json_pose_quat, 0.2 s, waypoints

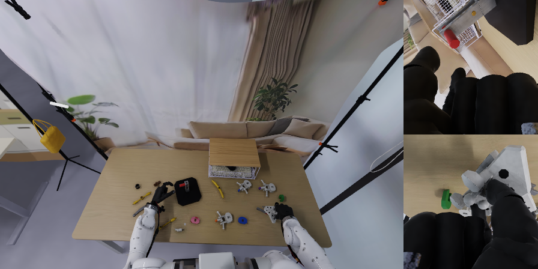R 323 -434 113, 25 37 -89, -82 57 1, 17, tips 4 -132 205, 13 -150 195, -20 -127 106, -7 -125 94, 13 -116 90. L 501 211 134, 26 -96 4, 96 26 -4, 32, tips -20 132 207, -1 170 202, -19 130 105, -5 128 94, 12 123 87. Camera -52 61 1270, 67 -4 -74, -5 -100 1
{"right": {"position": [0.323, -0.434, 0.113], "rotation": [0.201, -0.452, 0.862, 0.110], "gripper": 0.017, "thumb": [0.004, -0.132, 0.205], "index": [0.013, -0.150, 0.195], "middle": [-0.020, -0.127, 0.106], "ring": [-0.007, -0.125, 0.094], "little": [0.013, -0.116, 0.090]}, "left": {"position": [0.501, 0.211, 0.134], "rotation": [0.564, 0.409, 0.560, -0.449], "gripper": 0.032, "thumb": [-0.020, 0.132, 0.207], "index": [-0.001, 0.170, 0.202], "middle": [-0.019, 0.130, 0.105], "ring": [-0.005, 0.128, 0.094], "little": [0.012, 0.123, 0.087]}}

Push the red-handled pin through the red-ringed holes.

{"right": {"position": [0.323, -0.434, 0.114], "gripper": 0.003, "thumb": [0.004, -0.131, 0.205], "index": [0.012, -0.151, 0.195]}, "left": {"position": [0.508, 0.209, 0.129], "rotation": [0.564, 0.413, 0.560, -0.445]}}
